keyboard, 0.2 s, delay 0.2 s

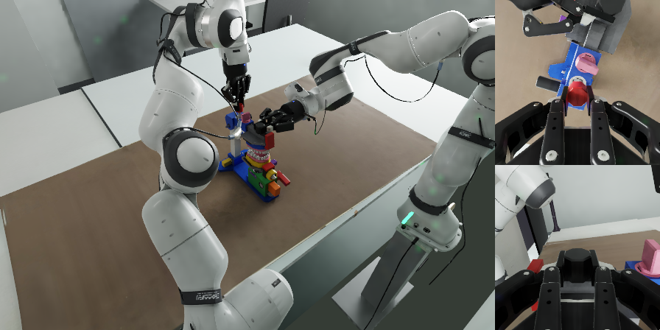R 42 596 768, -80 1 -60, -59 13 79, 29. L -28 575 862, 7 99 -10, -55 -5 -83, 26. Camera 868, 0 70 71, 100 0 0

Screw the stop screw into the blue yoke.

R> x29 L> x26
